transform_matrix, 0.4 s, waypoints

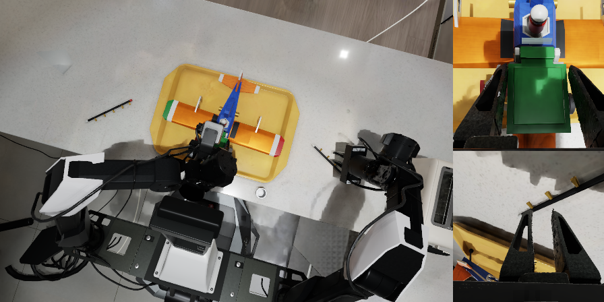R 412 -325 47, 22 34 -91, -93 -20 -30, 16. L 352 18 129, 67 -5 -74, -3 -100 4, 51. Camera 275 -35 810, 8 3 -100, 29 -96 -1
right matrix: 0.281 -0.934 0.220 0.412 -0.920 -0.196 0.340 -0.325 -0.275 -0.298 -0.914 0.047; gripper: 0.016
left matrix: 0.737 -0.033 0.675 0.352 0.005 -0.999 -0.054 0.018 0.675 0.043 -0.736 0.129; gripper: 0.051

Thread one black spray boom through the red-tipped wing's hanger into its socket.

right matrix: 0.802 -0.531 0.272 0.411 -0.594 -0.669 0.446 -0.331 -0.055 -0.520 -0.853 0.047
left matrix: 0.737 -0.033 0.675 0.352 0.006 -0.999 -0.054 0.018 0.675 0.044 -0.736 0.129; gripper: 0.047
